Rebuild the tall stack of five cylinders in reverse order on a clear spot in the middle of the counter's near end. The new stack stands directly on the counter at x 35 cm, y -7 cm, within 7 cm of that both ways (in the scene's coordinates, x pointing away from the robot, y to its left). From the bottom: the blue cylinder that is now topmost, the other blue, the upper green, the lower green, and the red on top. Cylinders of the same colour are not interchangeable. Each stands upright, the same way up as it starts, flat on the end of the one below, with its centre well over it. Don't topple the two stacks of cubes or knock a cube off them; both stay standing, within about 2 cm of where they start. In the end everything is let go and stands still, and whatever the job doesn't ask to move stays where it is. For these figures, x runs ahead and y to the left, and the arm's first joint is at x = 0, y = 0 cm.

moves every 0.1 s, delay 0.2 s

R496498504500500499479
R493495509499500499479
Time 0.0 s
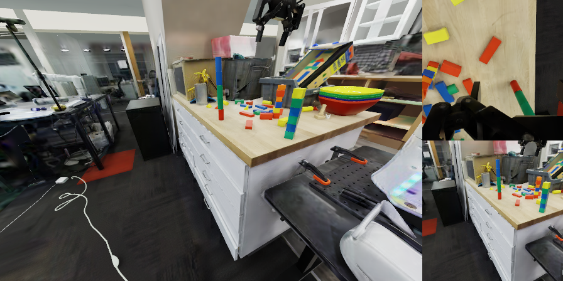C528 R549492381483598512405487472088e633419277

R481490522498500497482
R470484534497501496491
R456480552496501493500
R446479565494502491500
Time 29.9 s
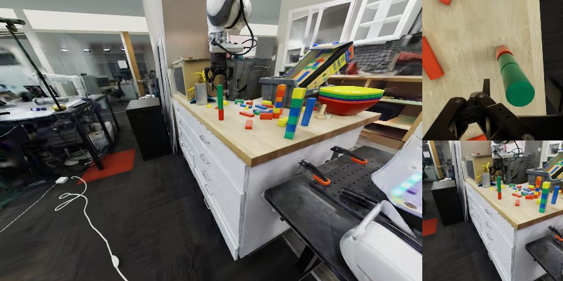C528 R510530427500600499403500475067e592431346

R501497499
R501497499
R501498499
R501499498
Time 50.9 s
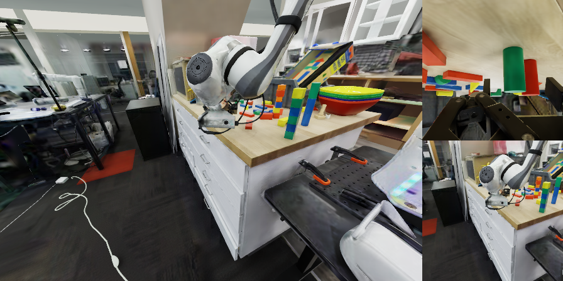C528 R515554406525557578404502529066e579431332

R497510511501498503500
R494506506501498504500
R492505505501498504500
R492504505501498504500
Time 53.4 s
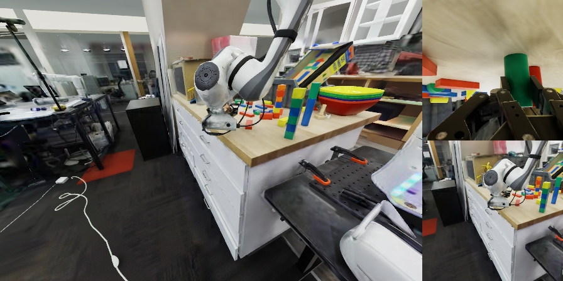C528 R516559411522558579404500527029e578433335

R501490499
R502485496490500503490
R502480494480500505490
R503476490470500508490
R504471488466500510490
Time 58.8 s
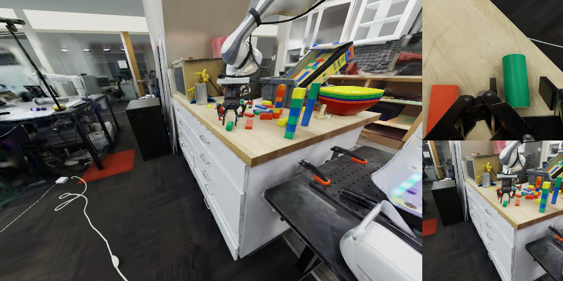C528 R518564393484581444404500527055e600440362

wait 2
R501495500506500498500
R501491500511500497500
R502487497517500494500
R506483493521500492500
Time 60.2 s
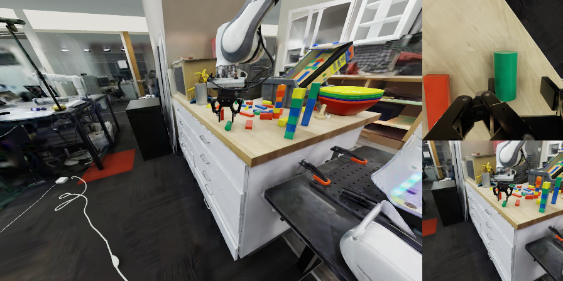C528 R515560395499600497403500525057e595427341

R514499491532502493500
R512501492530502493500
R511504493527502494500
R511506494525503494500
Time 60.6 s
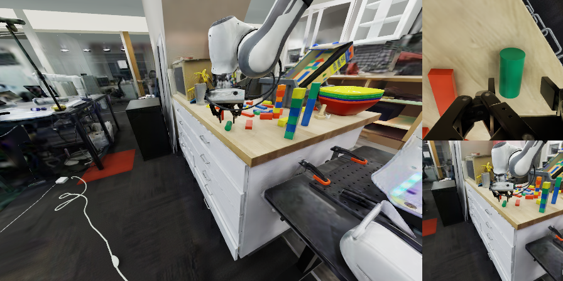C528 R516560393509594532403501525057e591424332

R510508496517503496500
R508510497510502497500
R509510499504502498500
R509507501
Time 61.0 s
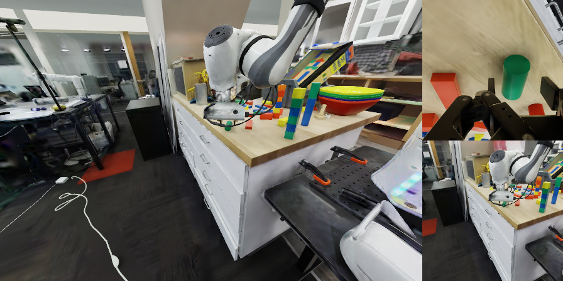C528 R517562391514583553403500525057e587425329

R508505502
R506503501
R505502500
R504502499
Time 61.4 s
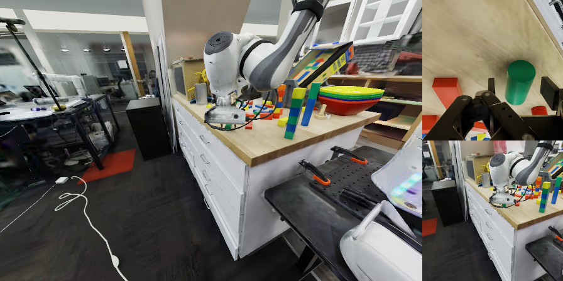C528 R518564392515582555403500526057e586426329

R504502499
R504502499
R503502498
R502501498
R502500498
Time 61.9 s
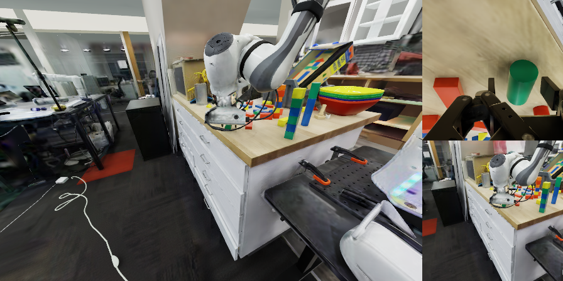C528 R518564392515582555404500527057e586426329

R501500498
hold
hold
hold
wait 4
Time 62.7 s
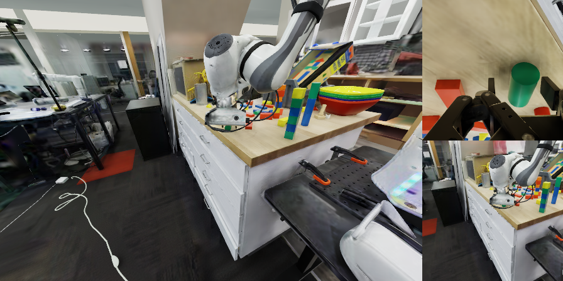C528 R518564391516582555404501527057e586426329

hold
R498498501
R496498502
R496498502500500501460
R496498502500500500460
R496498502500500500460
R496498502500500500460
R496497503500500500465
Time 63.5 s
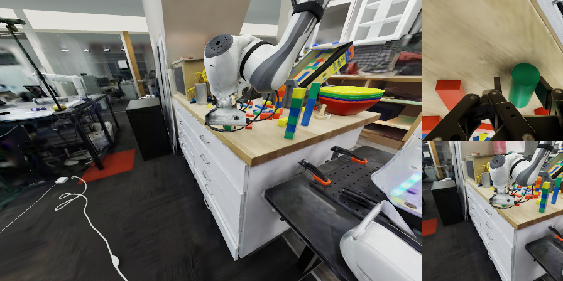C528 R518564391516582555404501527040e586426329

R496497503500500500471
R497492503500500500471
R498488502500500500471
R500472501498500500490
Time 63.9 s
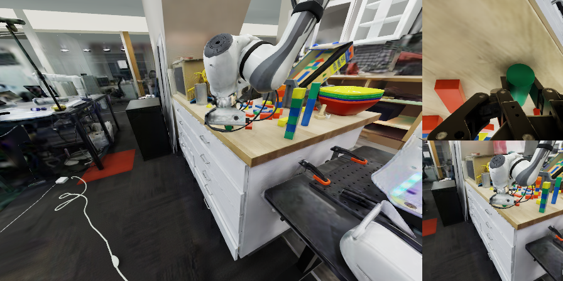C528 R518564391516582555404500527029e586426329

R503457499497499500490
R510442498488497499490
R513447498486496500490
R521443497480494500490
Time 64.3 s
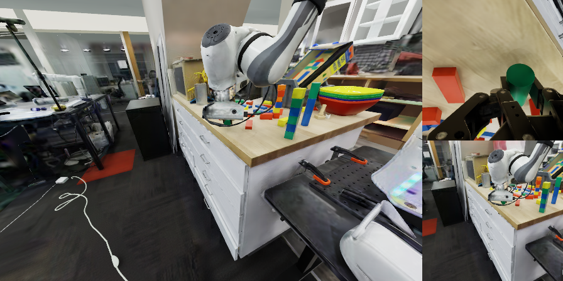C528 R517557392515583554404500527029e589424327

R521456495482493500490
R528453493477492500490
R525462492481493500490
R532452492475492501490
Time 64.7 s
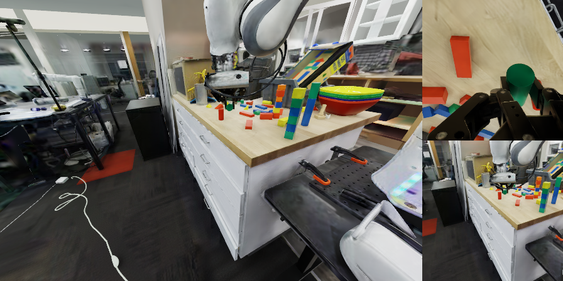C528 R520541393514591539403505523029e599418320

R525463493481493501490
R536454495474491502490
R546446496469490502490
R559441497462489503490
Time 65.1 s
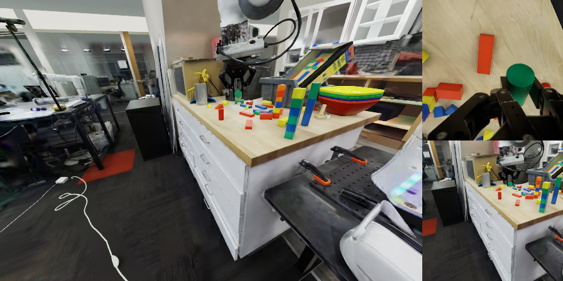C528 R528529391513597519402510516029e608415314

R566438500460489504490
R570445501459488505490
R571453501458488506490
R572464502458489505490
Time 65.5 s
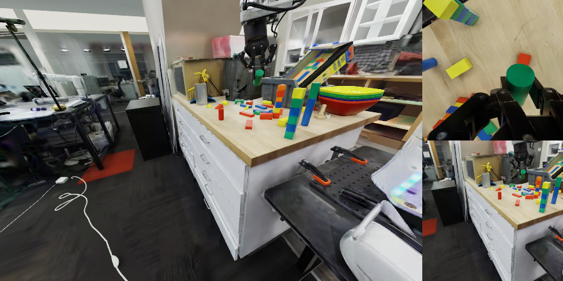C528 R549513389515597483401515502029e614414312

R572472504457489505490
R573483507457490504490
R574490510457490504490
R567503512467493503490
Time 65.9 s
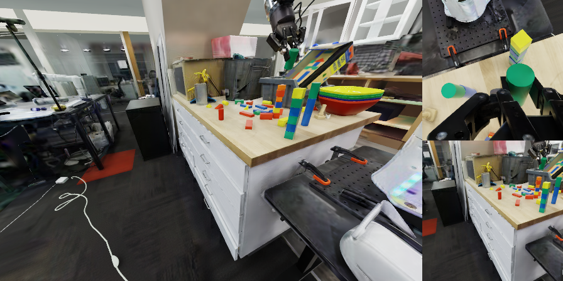C528 R576500386517582445402511486029e615415320

R562512514477494502490
R545522513487496502490
R531526509494497501490
R516524507498498501490
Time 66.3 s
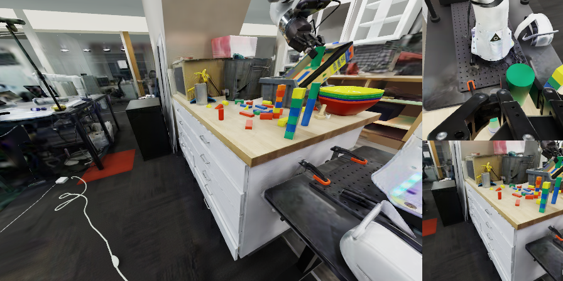C528 R598501386519560422403502477029e611420334

R508523506
R504518505
R504513505
R504509505502499501490
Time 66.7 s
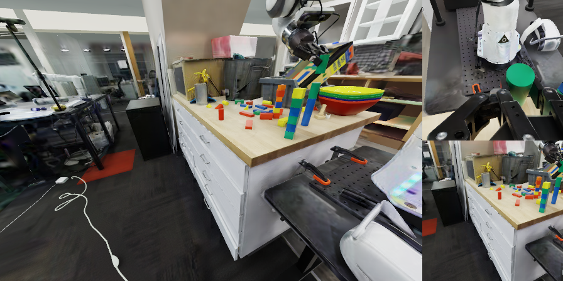C528 R603506387520556419403501476029e611422339

R504507505503499501490
R504507505503499501490
R503506503
R503503501
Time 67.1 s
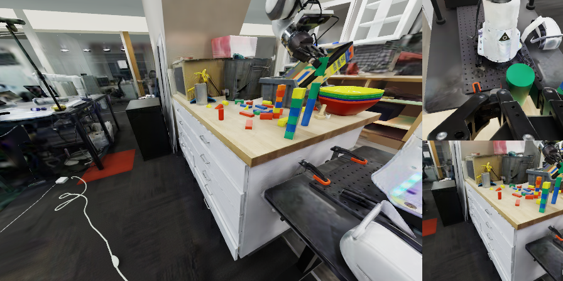C528 R603508388520556420403501476029e611422339

R502501500
hold
hold
hold
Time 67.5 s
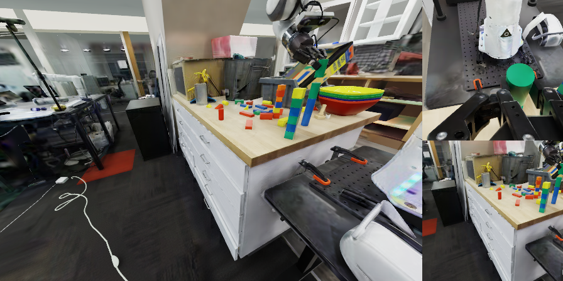C528 R604509388520557421403500476029e611422339

hold
hold
hold
hold
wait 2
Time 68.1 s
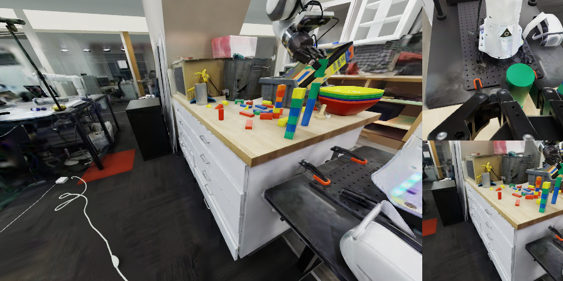C528 R604509388520558421403500475029e611422339

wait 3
R499502500
R499504501
R498506501
R498507501
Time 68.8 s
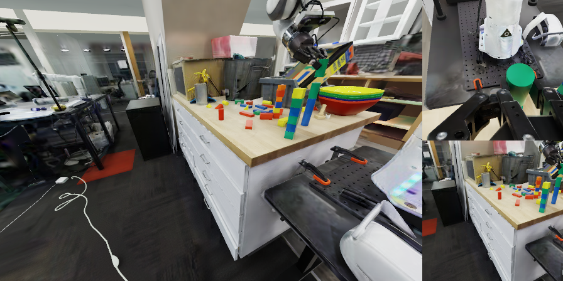C528 R604509388520558421403500475029e611422339

R498508501
R498509501
R498509501
R498508501
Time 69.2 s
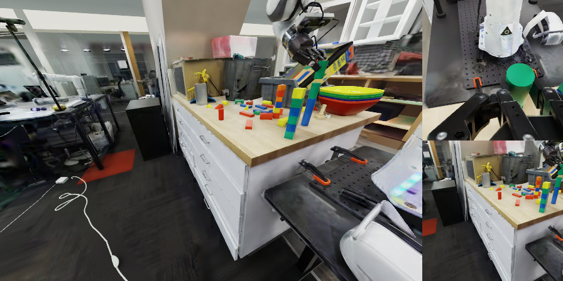C528 R604511388520558421403500475029e611422339

R498507502
R498505502
R498505503
R498505503
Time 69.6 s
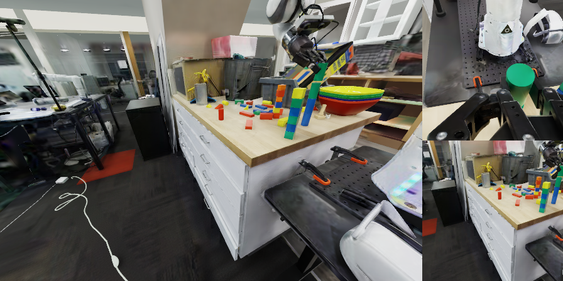C528 R604512388520558421403500475029e611422339

R498505503
R498505503
R498505503
R498505503
R498505503
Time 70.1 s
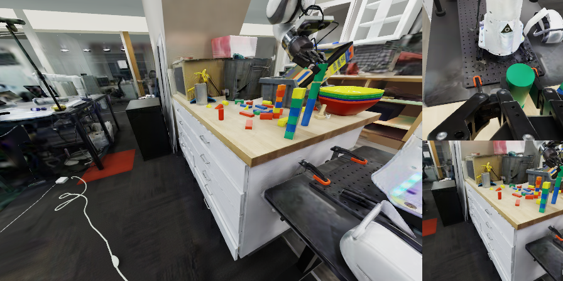C528 R604513388520559422403500475029e611422339

R498503502
R498502502499500500538
R498502503499500501538
R498502503499500501538
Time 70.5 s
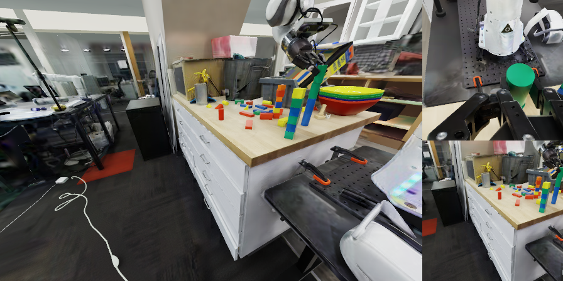C528 R604514388521558421403501475029e610422340

R497501503500500501530
R497499503500500501521
R497498503500500501512
R497497502
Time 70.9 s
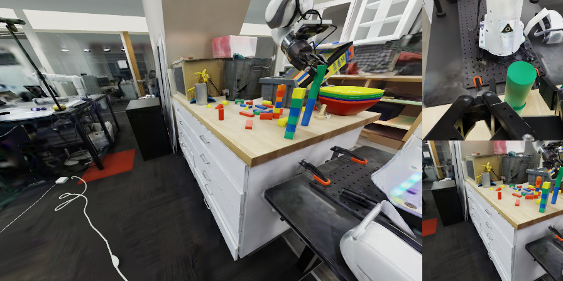C528 R604515388521557421403501475059e610423341

R498498501
R498498499
R499499499
R499499498
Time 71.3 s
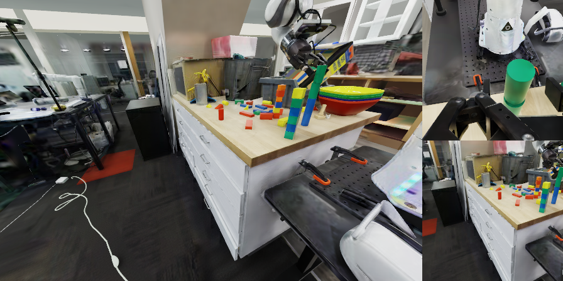C528 R603515389521558421403501475066e610423341

R500499498
R500499499
hold
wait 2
R500493500
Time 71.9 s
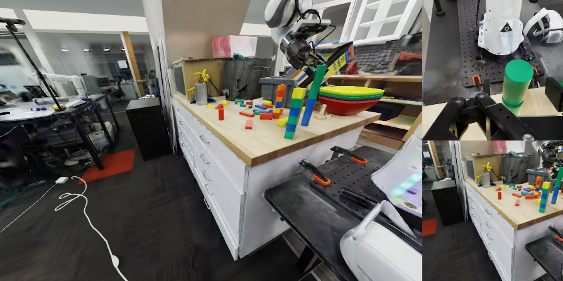C528 R603515388521557421403500475066e610423341

R500488500
R497474501
R493463502
R481459507504500501500
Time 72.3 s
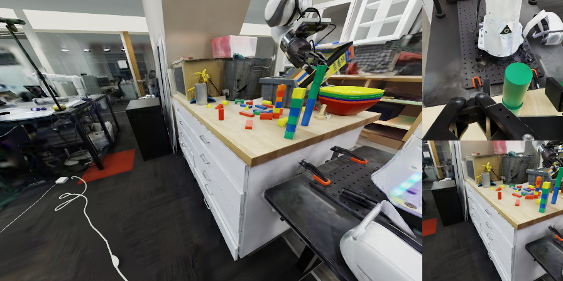C528 R603512388521557420403500475066e610423341

R471460511506500501500
R452471517512501502500
R437482522517501502500
R425498527521501502500
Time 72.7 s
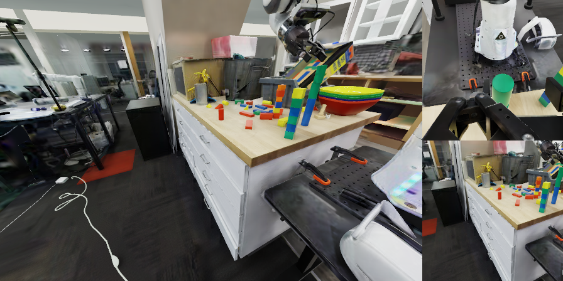C528 R597502391519559421403498475066e609423340

R418511530524501503500
R416523532525501503500
R417531532525502504500
R420539533525503504500
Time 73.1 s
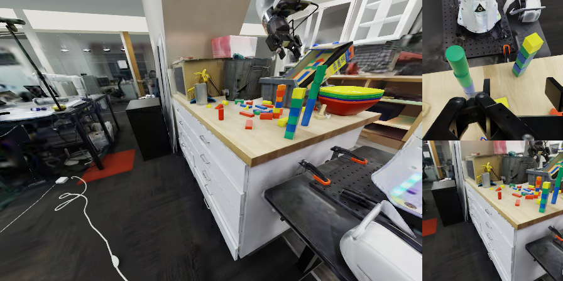C528 R575500399516574435404498474066e606423339

R422544533524503504500
R425550531524503505500
R427553529524503505500
R431557527524502505500
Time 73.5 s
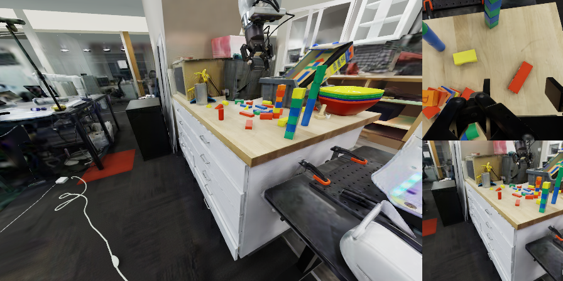C528 R550511410511589456404498473066e601424339

R434559525524502504500
R442560524524501503500
R447559522524501502500
R459553518520501502500
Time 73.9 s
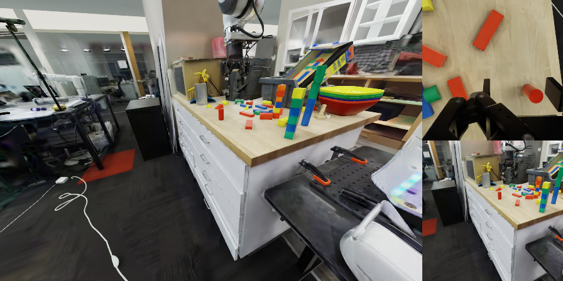C528 R527527419503597477403497475066e594428341

R468546514517501501500
R482533509511500500500
R491523506508500499500
R498512504505500499500
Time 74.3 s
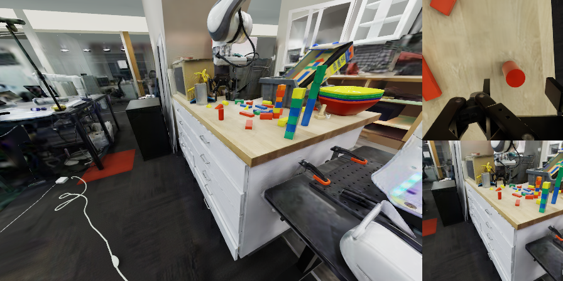C528 R512543424499600494403498475066e587432344

R501504503505500499500
R502500502504500499500
R502499501504500499500
R502499501504500499500
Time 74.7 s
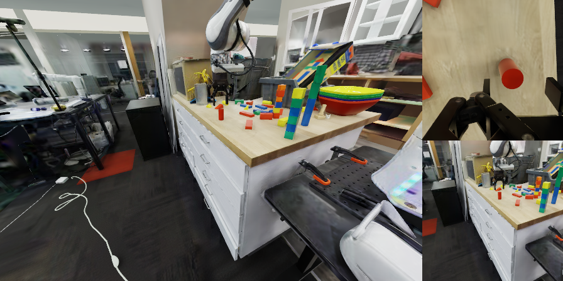C528 R510548425499600496403498475066e585434345

R502499501504500499500
R503500499503500499500
R503500497
R503500496
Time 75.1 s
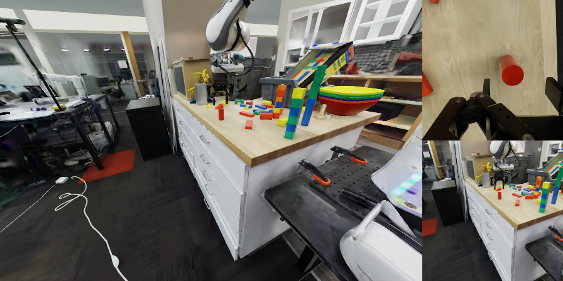C528 R510548426499600498403499475066e585434345

R503498497
R503497498
R503497499
R502498500
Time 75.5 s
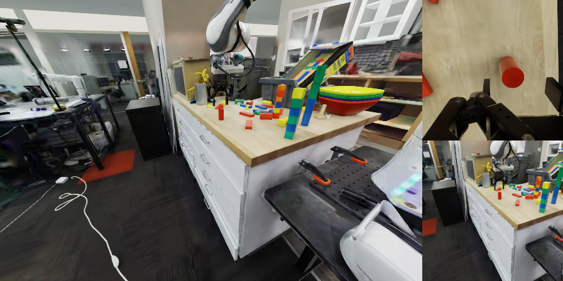C528 R510548425500600500403500475066e585434345

hold
hold
hold
hold
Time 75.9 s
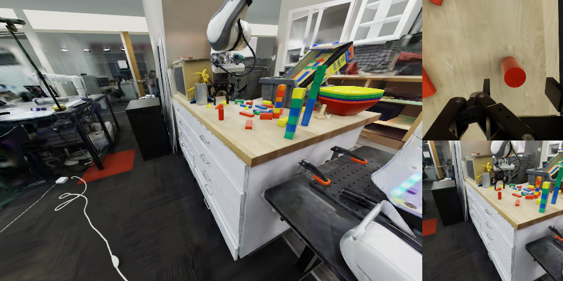C528 R511548425500600500403500475066e585433344

R498504500
R498508501
R498517501
R498525501
R498530502
R497532503
R497526503
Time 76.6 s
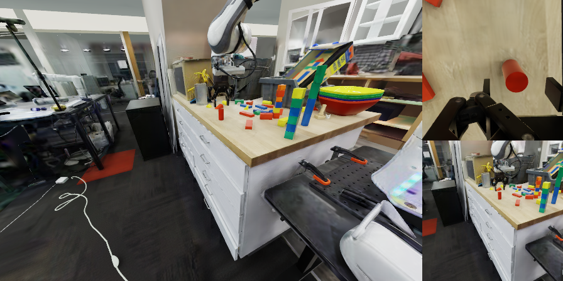C528 R512551425500600500403500475066e585434344

R496519503
R496511503
R496506503
R496504503
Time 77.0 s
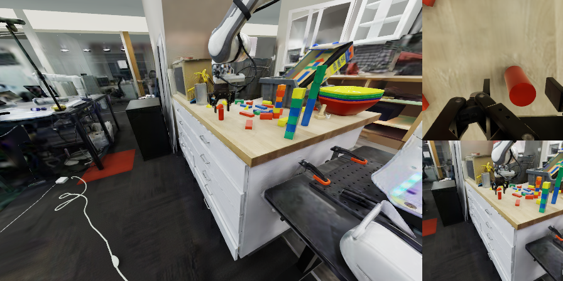C528 R512558424500600500403500475066e583436346

R496504503
R496504503
R496503503
R497502503
R497501503
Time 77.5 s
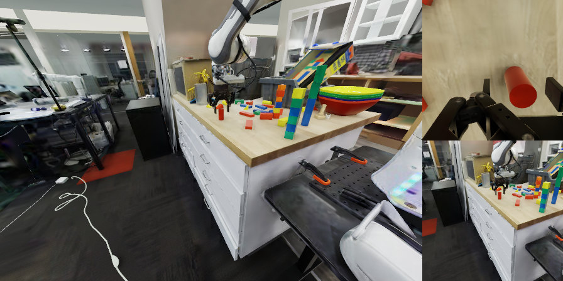C528 R512559425500600500403500475066e583436346

R497500502
R498499501
hold
hold
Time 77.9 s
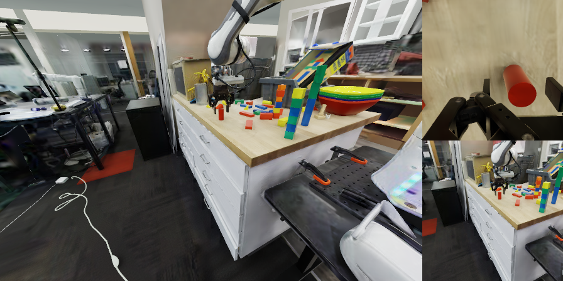C528 R511559425500600500403500475066e582437347

hold
hold
hold
hold
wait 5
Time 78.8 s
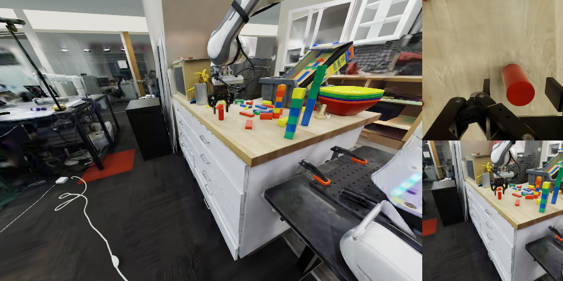C528 R511559425500600500403500475066e582437347

hold
R500500500500500500460
R500500500500500500460
R500499500500500500460
R500499500500500500460
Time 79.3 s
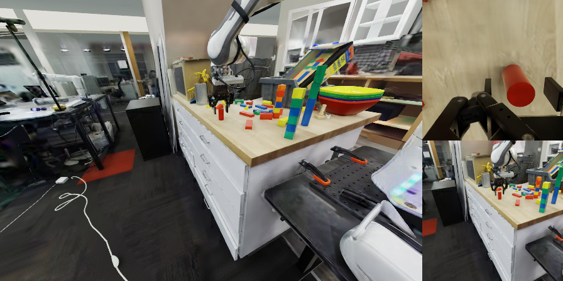C528 R511559425500600500403500475059e582437347

R500499500500500500460
R500498500500500500464
R501493500500500500470
R502488500500500500470
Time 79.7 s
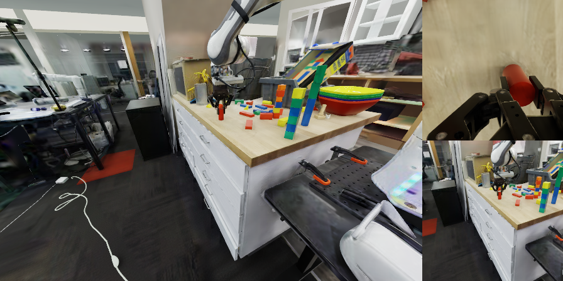C528 R511559425500600500403500475030e582437347

R508473497500500500470
R514460494
R528443488
R541432482
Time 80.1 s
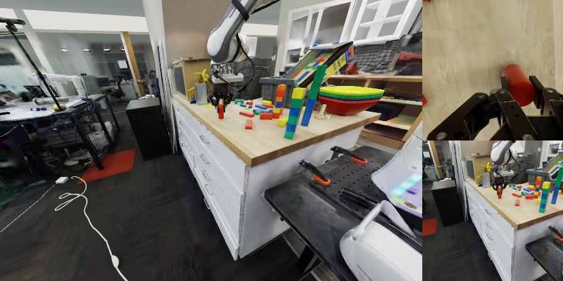C528 R511556426500600499403500475030e584436346

R554427475
R564427470
R570431466
R574436463
